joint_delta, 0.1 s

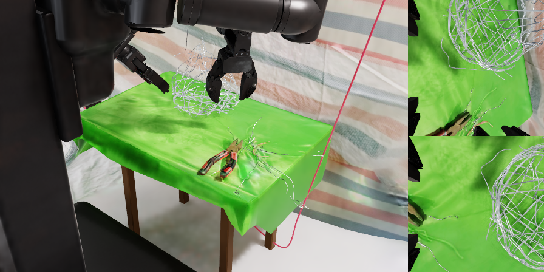R joints -80 -43 86 -103 -107 74 -28, 390 -126 129, 8 16 -98, 80 -60 -4, 65. L joints -99 47 -147 -145 101 -21 54, 304 52 145, 51 -37 -77, -39 -90 18, 73. Camera -578 -798 755, 66 52 -54, 62 -78 0

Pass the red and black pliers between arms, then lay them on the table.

R506472540500364435357504 L487511453500424535477506
